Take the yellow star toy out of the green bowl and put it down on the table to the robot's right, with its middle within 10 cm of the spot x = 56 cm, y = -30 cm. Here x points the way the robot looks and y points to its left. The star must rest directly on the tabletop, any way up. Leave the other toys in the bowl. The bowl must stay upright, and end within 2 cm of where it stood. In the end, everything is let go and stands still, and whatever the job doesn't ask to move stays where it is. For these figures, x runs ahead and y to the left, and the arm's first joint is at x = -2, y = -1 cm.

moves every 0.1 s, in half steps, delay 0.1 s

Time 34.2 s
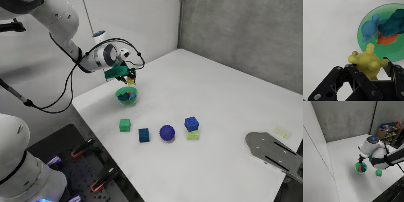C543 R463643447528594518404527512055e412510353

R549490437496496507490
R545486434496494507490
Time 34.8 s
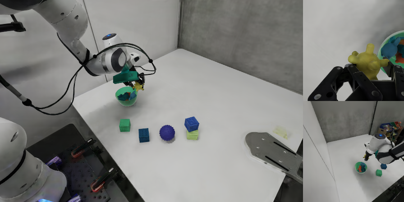C543 R478643432527595515404525512055e420506348

R542488429497494510490
R534488443500496508490
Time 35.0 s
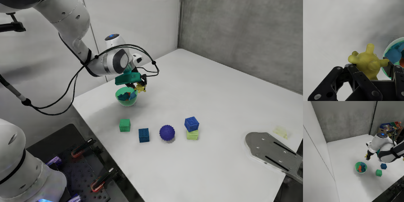C543 R480643428526596514404524512055e422505346

R539488442500496508490
R539488440500496508490
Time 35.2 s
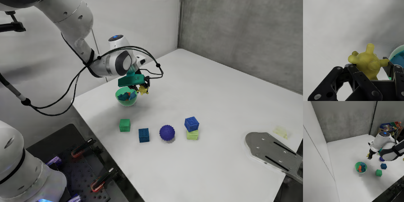C543 R485643422525596513403523511055e425503343

R543488433499496510490
R534488445502496509490
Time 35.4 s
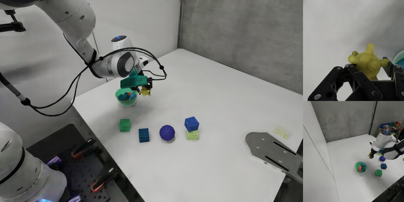C543 R489643418524596512403523511055e427502341

R538486444502496509490
R539486440500496508490
